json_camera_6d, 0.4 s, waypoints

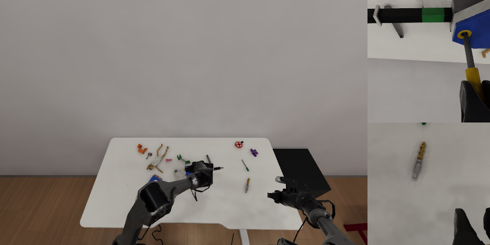R 449 354 794, 1 30 95, 98 17 -7, 23. L 71 229 901, -10 1 99, -99 11 -10, 12. Camera 1019, -2 -67 -75
{"right": {"position": [0.449, 0.354, 0.794], "rotation": [0.181, -0.939, 0.292, 0.983, 0.169, -0.066], "gripper": 0.023}, "left": {"position": [0.071, 0.229, 0.901], "rotation": [0.109, 0.994, -0.002, -0.989, 0.109, -0.104], "gripper": 0.012}}

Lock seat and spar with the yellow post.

{"right": {"position": [0.449, 0.355, 0.794], "rotation": [0.186, -0.935, 0.301, 0.983, 0.174, -0.065], "gripper": 0.024}, "left": {"position": [0.072, 0.231, 0.904], "rotation": [0.121, 0.993, -0.008, -0.987, 0.119, -0.104], "gripper": 0.000}}
